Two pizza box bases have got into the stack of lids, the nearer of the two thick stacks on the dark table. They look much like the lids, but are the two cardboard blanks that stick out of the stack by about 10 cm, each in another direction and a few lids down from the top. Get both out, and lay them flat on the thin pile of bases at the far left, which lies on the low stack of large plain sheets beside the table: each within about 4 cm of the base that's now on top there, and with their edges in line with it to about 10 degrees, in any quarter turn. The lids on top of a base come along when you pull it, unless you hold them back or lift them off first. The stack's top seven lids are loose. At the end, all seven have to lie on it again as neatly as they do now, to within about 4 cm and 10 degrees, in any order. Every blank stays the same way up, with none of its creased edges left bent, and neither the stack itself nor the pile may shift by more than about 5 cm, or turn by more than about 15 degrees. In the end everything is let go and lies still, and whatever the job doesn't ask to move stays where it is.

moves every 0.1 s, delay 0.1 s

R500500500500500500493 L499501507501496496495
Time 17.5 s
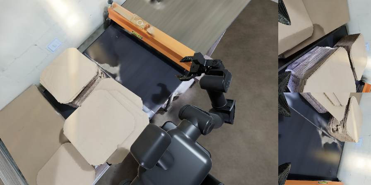C571 R529717353423556530534495594095e592732279 L363721168471559575594502534095e454721124

R500500500500500500493 L499503514502492493495
R500500500500500500487 L498504527503489489486
R500500500500500500490e509493496 L497506534504485485488e482493500
R500500500500500500487e511492495 L498505539505484484481e473496506
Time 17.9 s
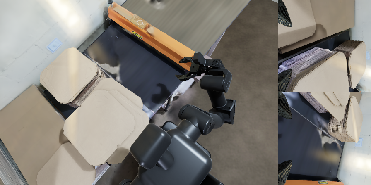C571 R529717353423556530533495594086e592732279 L362723174468560573587488548087e452721125

R503501500500501499490 L500504538505484484486
R500500500500500500494 L499501526503490491491
R498500499500499500490 L498503524503485487486e490465481
R499500500500500500492e509493496 L499505533505479482489e488466484
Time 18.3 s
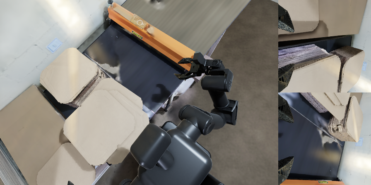C571 R529717353423556530534495594075e594730278 L361725186466561572576473559070e445716124

R500500501500500500487e510492496 L500505543507474477482e494460480
R502500500500500500490 L500503550510469473487e497458479
R500500500500500500487 L500505553512463468481e498461481
R499500500500500500491 L500510553513458462486e497467485
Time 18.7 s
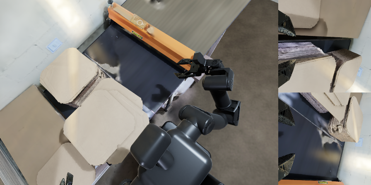C571 R529717353423556530534495594064e596729277 L360727195463560571568466565055e444710120

R499500500500500500487 L501519549513456457481e495475490
R500500500500500500490 L503530545511457454486e491483496
R500500500500500500486e506495497 L508538542509462457481e486491502
R500500500500500500490e506494497 L511536542508470465486
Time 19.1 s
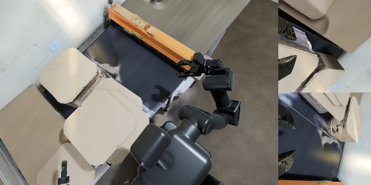C571 R529717353423556530534495594050e596729277 L356723213453559566529440574035e443704117

R502500500500500500494 L509525543509476475481
L505514543509479482487
L503509540508481486486
L503508539508483487491
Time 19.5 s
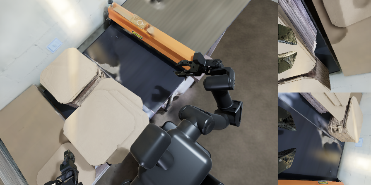C571 R529717353423556530533495594041e598727276 L357734230454569555470429564013e433701122

L503517528505489491489
L502525516502494496494
L502525506500497498500
L502519502
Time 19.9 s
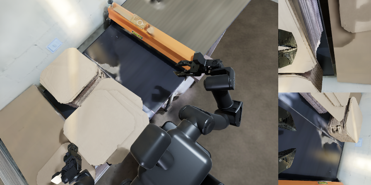C571 R529717353423556530533495594041e598727276 L357739239453570553454429553000e423696127

L501513500
Re505495499 L500511499e503506500
Re505495499 L500507499e503506500
L500503500
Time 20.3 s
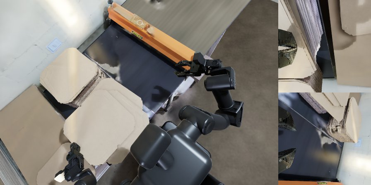C571 R529717353422556530533496594041e599727275 L357745240453571553453429553000e422697127

L501502499
L501502499
L501502499
L501502499
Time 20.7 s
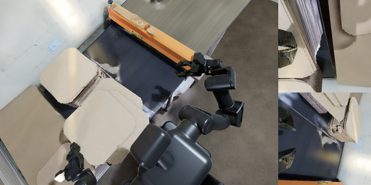C571 R529717353423556530533496594041e599726275 L357745240452571553453429553000e422697128

L500502499
L500502499
hold
hold
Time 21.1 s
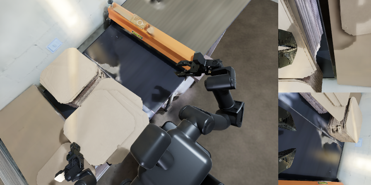C571 R529717353423556530533495594041e599726275 L357745240453571553453429553000e422697128

hold
hold
hold
hold
